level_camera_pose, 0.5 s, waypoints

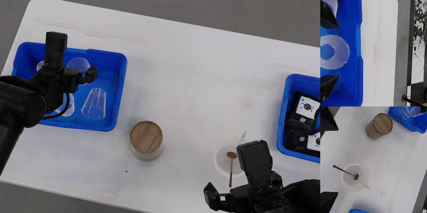R 158 903 170, -13 87 48, 97 0 26, 104. L -233 1055 515, 11 76 64, 99 0 -17, 85. Camera 1138, 0 94 35, 100 0 0
R540726293487587548597500526104 L442764379511576564599500483085

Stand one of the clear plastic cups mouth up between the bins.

L442768380511577563599500483062
